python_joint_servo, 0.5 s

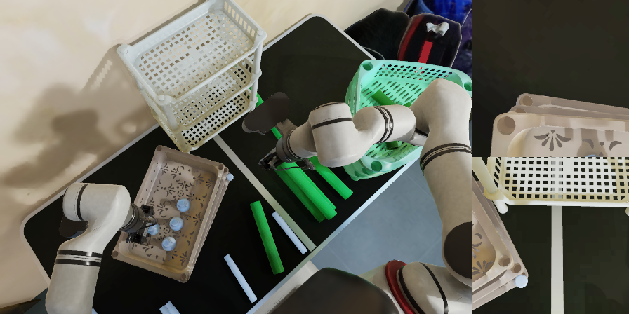R joints 41 80 -107 -118 -121 -105 240, 328 -220 179, 27 1 -96, 4 -100 1, 33. L joints -73 -97 125 50 110 87 -261, 398 115 111, 0 0 -100, 62 -79 0, 33. Camera 190 5 908, 25 -21 -95, -64 -77 0
right.servo_j([0.716, 1.388, -1.876, -2.057, -2.111, -1.824, 4.192])
right.gripper.move(0.033)
left.servo_j([-1.283, -1.696, 2.177, 0.877, 1.912, 1.511, -4.560])
left.gripper.move(0.033)

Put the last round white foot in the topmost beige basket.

left.servo_j([-1.350, -1.586, 2.116, 0.982, 1.843, 1.659, -4.619])
